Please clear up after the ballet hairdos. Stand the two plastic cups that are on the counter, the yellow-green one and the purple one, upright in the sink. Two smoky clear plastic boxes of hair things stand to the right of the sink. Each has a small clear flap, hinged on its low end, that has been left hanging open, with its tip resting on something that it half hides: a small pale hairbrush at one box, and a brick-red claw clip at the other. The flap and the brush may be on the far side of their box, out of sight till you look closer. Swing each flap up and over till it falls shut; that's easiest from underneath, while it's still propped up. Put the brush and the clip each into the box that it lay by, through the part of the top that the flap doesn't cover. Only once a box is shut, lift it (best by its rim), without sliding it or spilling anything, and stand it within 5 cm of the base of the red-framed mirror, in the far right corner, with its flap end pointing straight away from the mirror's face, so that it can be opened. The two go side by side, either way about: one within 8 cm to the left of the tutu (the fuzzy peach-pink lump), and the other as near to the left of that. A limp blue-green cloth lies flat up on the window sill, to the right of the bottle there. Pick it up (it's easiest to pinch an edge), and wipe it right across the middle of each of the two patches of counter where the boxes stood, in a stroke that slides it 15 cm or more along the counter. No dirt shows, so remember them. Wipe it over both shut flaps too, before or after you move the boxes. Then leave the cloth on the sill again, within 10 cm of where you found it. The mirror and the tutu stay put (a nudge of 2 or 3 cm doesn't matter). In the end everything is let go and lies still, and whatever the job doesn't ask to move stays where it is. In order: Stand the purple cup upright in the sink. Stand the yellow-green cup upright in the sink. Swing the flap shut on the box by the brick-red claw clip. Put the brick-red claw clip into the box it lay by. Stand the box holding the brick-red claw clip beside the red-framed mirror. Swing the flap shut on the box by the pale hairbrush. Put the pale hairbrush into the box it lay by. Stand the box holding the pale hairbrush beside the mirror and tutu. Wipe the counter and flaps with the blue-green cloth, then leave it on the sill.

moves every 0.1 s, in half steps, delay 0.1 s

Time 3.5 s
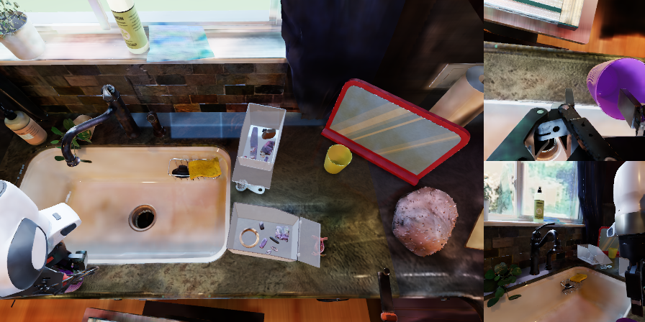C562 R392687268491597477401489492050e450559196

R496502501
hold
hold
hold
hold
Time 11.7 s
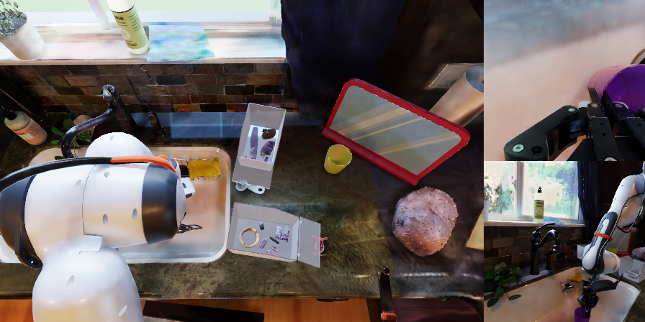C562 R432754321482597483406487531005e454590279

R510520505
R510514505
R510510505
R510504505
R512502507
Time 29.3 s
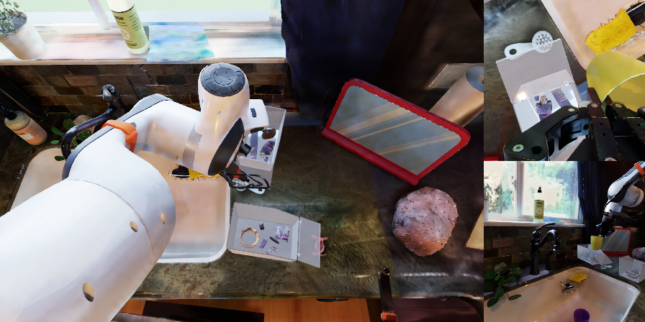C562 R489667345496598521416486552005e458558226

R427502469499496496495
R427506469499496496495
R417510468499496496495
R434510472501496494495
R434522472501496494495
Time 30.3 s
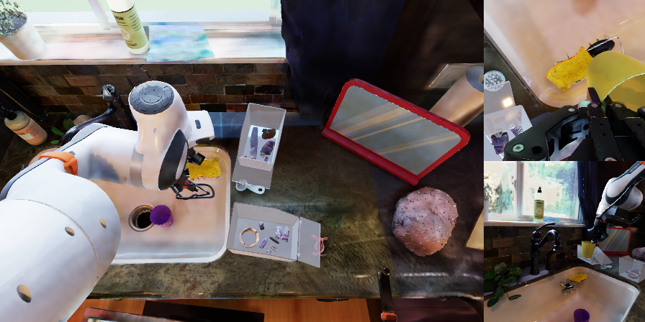C562 R460674342495598521413486547005e454558223

R462582482
R470572484
R479578485
R488584489
R492594488
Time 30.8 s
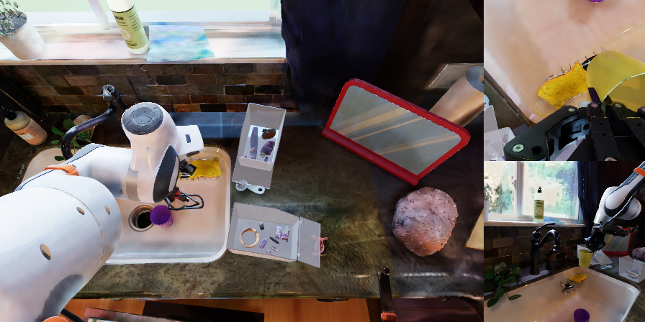C562 R454686340495598521412486546005e454559229

R493580490
R496584491
R497586492
R497594492
R496578491
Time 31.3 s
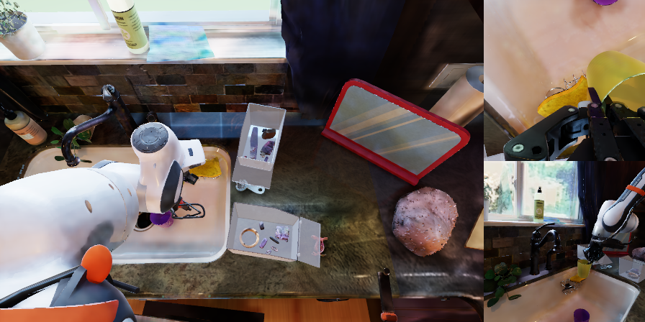C562 R454701340496598521412486546005e455562240

R496582491
R497586492
R498594494
R500578493
R499582496
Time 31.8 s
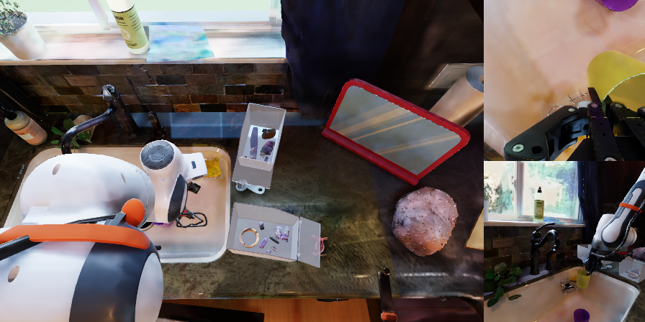C562 R453716339496598521412487546005e456567253

R500586500
R499594503
R501578504
R501584504
R501588504
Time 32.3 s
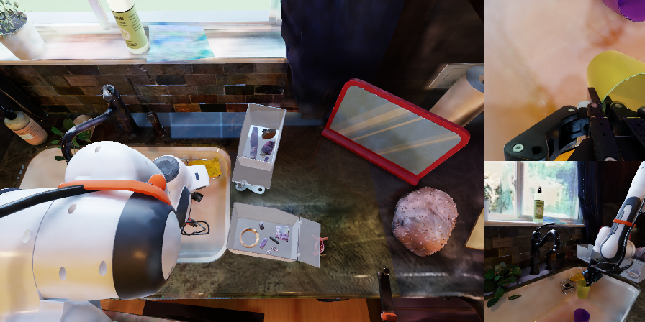C562 R453731338496598521413487547005e457576265

R501590504
R499580503
R498574504
R499562506
R499552506
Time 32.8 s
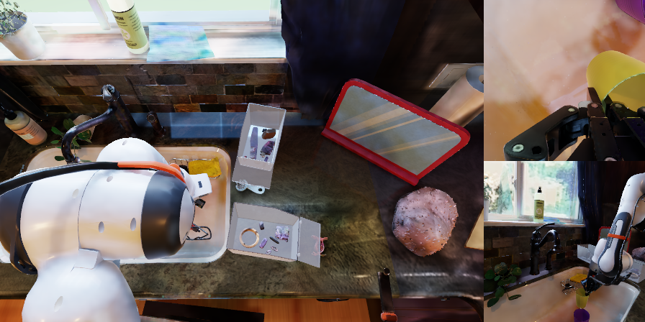C562 R453745338496598520413487547005e458586276

R501544504
R501536504
R501530502501494497495
R501526502501494497495
R500522500501494497495
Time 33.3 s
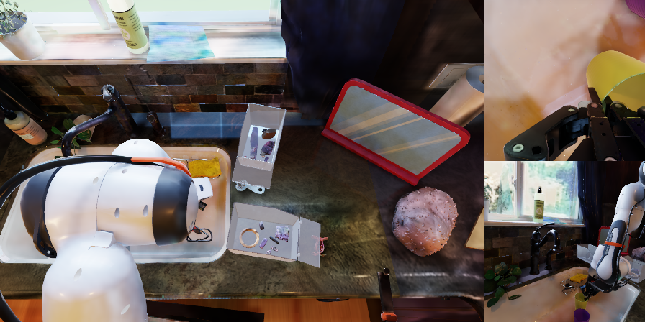C562 R453752338496598520413487547005e458592281

R500522500
R500520500
R500516500
R500510500
R500506500
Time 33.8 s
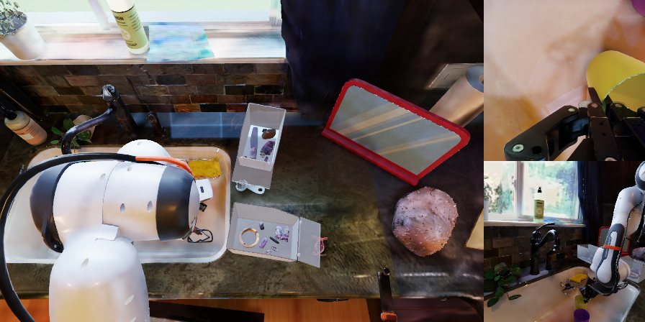C562 R453756338497598520413487547005e458595283

hold
hold
hold
hold
hold
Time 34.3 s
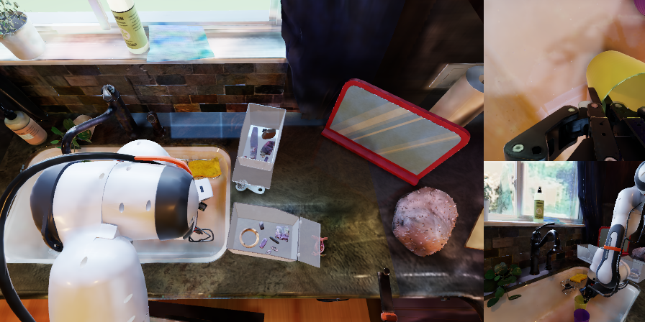C562 R453756338497598521411488545005e458595283

hold
hold
hold
R501502497500502500540
R501500497500502500540
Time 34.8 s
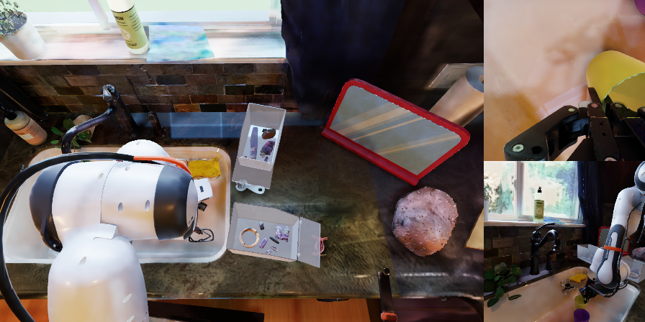C562 R453756338497598521411488545006e457596283

R501500497500500500540
R500498500500500500533
R498458501500500500525
R499422503500500500516
R498376501500500500508
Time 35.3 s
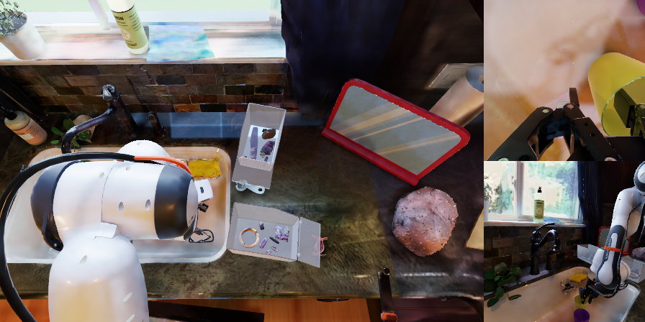C562 R453756339497598521412488545046e457594282

R499342491496498501500
R501320480488496500500
R499358472488496500500
R500356467486496500500
R499358462483494499500
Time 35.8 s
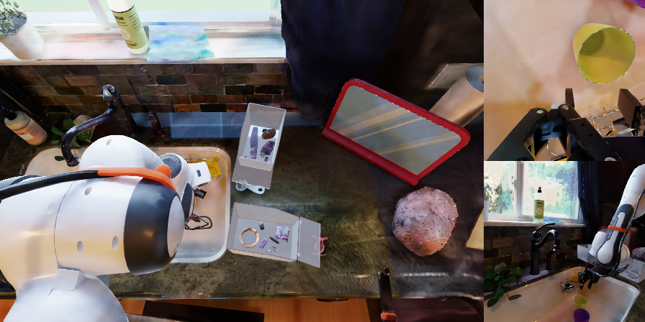C562 R454733342498598520411488545050e456578268

R501346466482492498500
R504330469482490498500
R506322470482490498500
R518324469479488497500
R529328471477488498500
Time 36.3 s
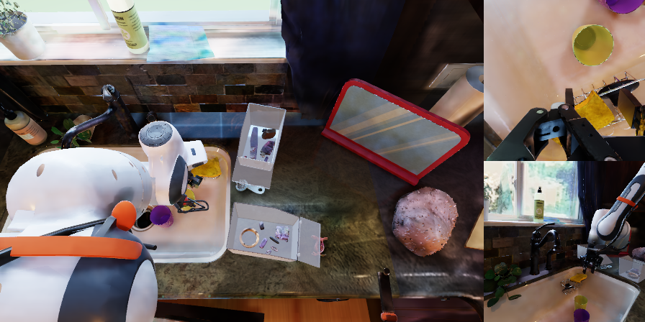C562 R455707340498599511410494543050e455565248

R558344472474486500500
R581358471471484502500
R596394471470484505500
R598426474473486506500
R592450476473486506500
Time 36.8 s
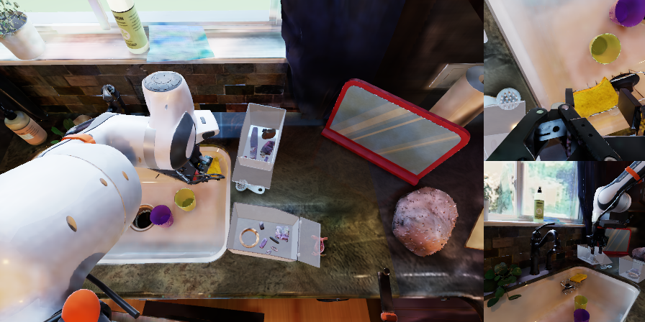C562 R467681337498600496408500539050e456560234

R562472481478488507500
R562484486478488507500
R568490487478486507500
R581492485477486508500
R567492490481488508500
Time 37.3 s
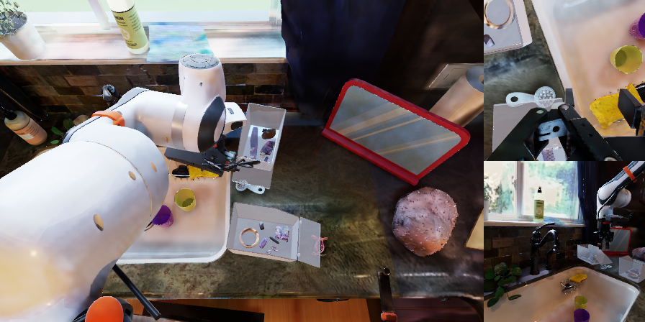C562 R481677333496599484406502535050e459561237

R570492490479490509500
R573492488479488509500
R582490487478488510500
R564490492482490509500
R568490491480490510500
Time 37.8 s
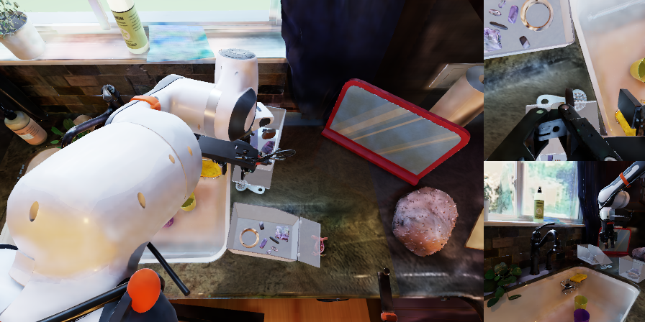C562 R496677330495596474405503531050e463564244

R572490489478488510500
R582490487476486511500
R565490493482488509500
R568492494480490510500
R571490492479490511500
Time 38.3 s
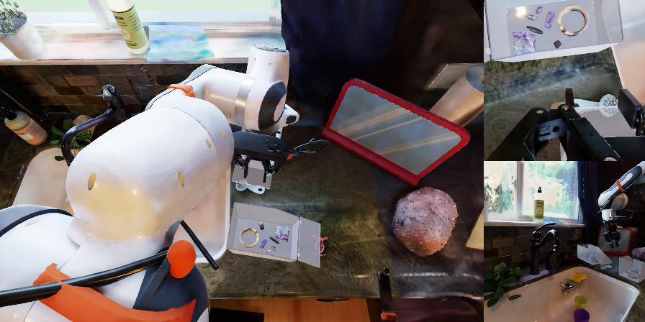C562 R511677328494593463404504528050e468568252

R582488490477488513500
R566488495483490511500
R569492493482490512500
R573492491480490513500
R583492489478490514500
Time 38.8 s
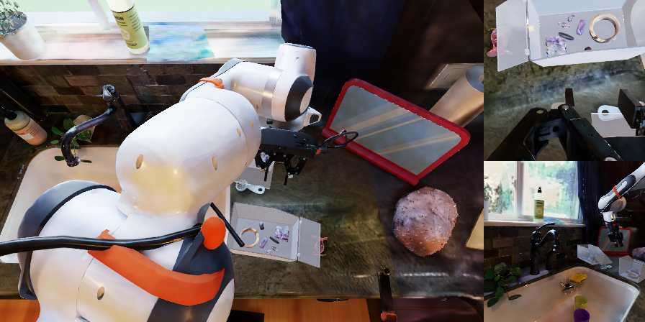C562 R525677325493588453403505524050e474575260

R565494493483492514500
R567504492482492512500
R568512487478490514500
R569516486475490514500
R557514489480492513500
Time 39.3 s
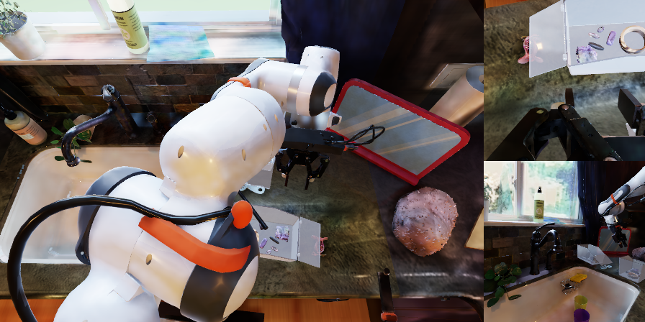C562 R539679322492582443402504520050e480584268

R547520491483494514500
R534520490484494513500
R527516490486494512500
R521512491489496512500
R516508492490496511500
